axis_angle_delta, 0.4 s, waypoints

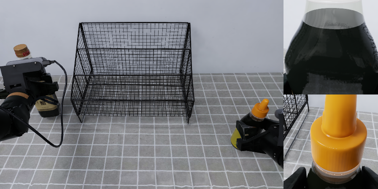R 307 -238 130, 89 10 -45, 13 -99 4, 53. L 448 340 159, 93 20 -31, 21 -98 -1, 64. Camera 14 22 545, 69 2 -72, 1 -100 -2

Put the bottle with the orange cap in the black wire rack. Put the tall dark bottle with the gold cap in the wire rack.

right position: 3.0 7.0 7.8; rotation: 0.51 -0.28 0.81 6.4; gripper: 1.2
left position: -2.6 -3.5 10.3; rotation: 0.08 -0.89 -0.46 5.9; gripper: 2.4
